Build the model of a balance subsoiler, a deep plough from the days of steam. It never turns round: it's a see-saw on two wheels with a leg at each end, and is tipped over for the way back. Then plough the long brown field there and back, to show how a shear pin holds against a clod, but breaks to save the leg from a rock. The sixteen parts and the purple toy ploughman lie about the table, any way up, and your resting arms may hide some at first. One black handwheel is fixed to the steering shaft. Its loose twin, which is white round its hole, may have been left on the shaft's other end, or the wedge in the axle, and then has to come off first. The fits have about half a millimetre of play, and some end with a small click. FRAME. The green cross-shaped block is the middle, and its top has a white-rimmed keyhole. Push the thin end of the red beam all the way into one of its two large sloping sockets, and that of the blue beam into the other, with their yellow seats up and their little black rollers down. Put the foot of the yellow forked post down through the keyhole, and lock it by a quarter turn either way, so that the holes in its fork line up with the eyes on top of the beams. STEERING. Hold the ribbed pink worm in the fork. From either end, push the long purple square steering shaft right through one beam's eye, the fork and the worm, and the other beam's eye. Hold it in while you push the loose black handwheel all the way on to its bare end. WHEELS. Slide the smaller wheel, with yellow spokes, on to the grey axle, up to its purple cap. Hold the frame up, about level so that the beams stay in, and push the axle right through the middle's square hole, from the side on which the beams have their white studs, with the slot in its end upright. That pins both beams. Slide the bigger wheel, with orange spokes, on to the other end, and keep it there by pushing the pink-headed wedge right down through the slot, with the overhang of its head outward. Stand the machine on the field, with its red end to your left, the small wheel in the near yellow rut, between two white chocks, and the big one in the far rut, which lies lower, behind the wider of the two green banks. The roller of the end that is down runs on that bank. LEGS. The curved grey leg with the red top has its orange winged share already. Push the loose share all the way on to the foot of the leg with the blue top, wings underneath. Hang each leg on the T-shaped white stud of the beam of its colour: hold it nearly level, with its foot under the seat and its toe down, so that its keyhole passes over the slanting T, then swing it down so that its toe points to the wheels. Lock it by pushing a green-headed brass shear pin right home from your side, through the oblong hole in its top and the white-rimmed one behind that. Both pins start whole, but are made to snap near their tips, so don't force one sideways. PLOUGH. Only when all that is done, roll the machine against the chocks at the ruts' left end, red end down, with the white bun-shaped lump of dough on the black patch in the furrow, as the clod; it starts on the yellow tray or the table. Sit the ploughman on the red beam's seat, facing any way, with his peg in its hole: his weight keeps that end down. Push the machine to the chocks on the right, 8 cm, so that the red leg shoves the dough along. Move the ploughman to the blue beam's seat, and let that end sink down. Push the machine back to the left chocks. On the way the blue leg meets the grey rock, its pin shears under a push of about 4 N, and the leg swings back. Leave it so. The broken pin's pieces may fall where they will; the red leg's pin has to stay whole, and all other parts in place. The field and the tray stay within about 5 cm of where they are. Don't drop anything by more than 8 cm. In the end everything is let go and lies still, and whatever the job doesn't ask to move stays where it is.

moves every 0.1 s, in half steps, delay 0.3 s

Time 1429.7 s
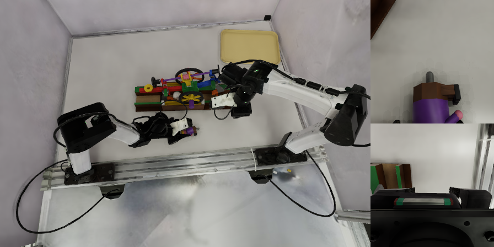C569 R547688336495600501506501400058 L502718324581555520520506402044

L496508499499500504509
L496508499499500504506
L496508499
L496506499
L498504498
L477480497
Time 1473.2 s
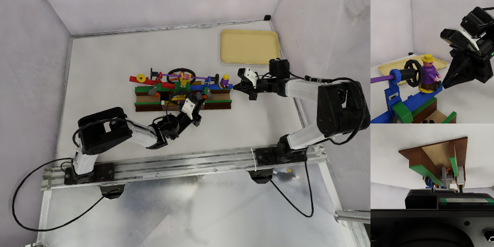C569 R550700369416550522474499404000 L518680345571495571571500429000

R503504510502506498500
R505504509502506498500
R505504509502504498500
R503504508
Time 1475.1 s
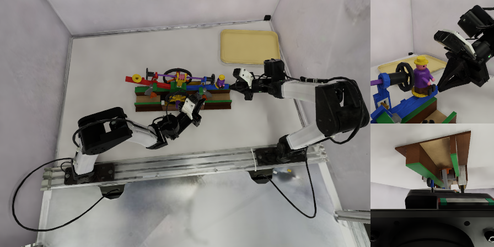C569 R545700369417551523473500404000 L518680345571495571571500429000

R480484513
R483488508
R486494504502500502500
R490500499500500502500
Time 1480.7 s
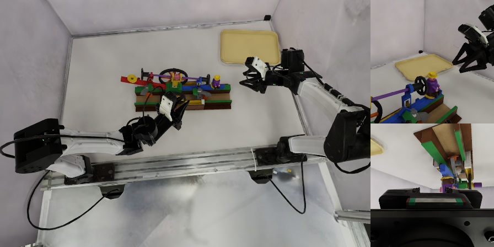C569 R556681369424555535461504408045 L497659335565504576576494435029

R525490474482512488500 L372526477455470544522
R515504480485506492500 L372524475459472542511
R510516485487504496500 L388530479467476537507
R507516493491504495500 L401534481472480534500
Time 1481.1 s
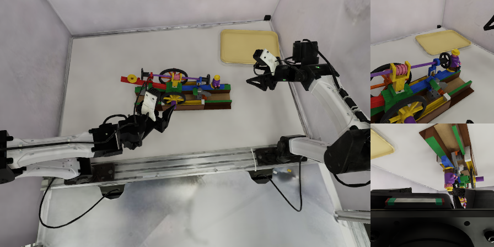C569 R561670367430560538455504411069 L481657331553528580584493446061

R506512499495502495500 L430532489481484527500
R504510501497502496500 L455524496489488522500
R506508501 L474516501494490515500
R504508501 L484508504497492510500
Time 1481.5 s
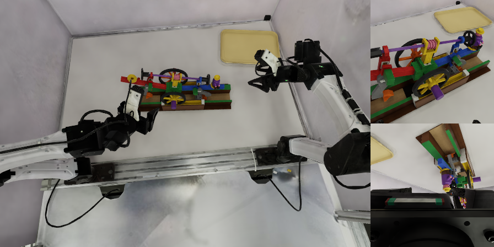C569 R562670364431562536454500411069 L467657327542545578589495455070

R504508501 L489502506499494506500
R504508501 L493498507501494506500
R504508501 L495498507501494504500
R502506502 L497500504
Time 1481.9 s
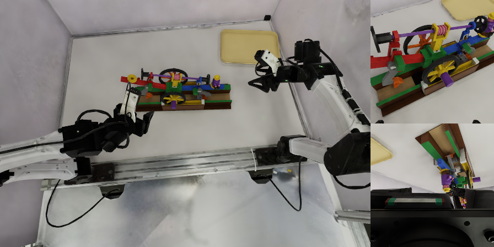C569 R562671364431563536453500411069 L463660326538551577590498457070

R502506500 L499506504
R500504500 L498506502
hold
hold
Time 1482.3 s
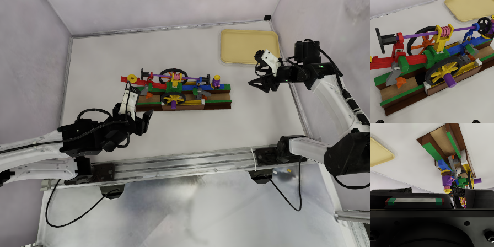C569 R563671364432564537453500412069 L463659327536551578591500458070

hold
hold
hold
hold
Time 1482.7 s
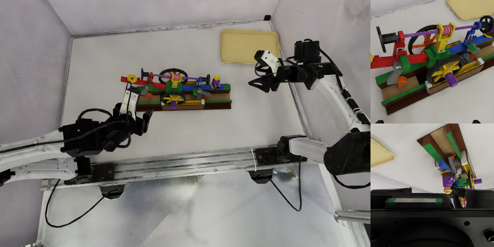C569 R563671365432564536453500412069 L463660327535551578591500459070

hold
hold
hold
hold
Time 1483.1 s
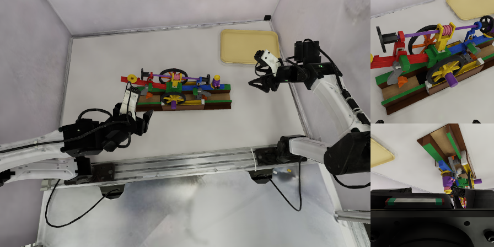C569 R563671365432564536453500412069 L463660327535551578591500459070

hold
hold
hold
hold
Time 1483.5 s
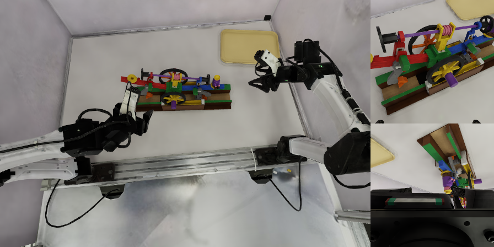C569 R563671365432564536453500412069 L463660327535551578591500459070

hold
hold
hold
hold
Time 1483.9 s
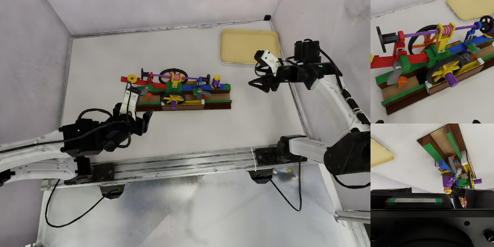C569 R563671365432564536453500412069 L463660327535551578591500459070

done
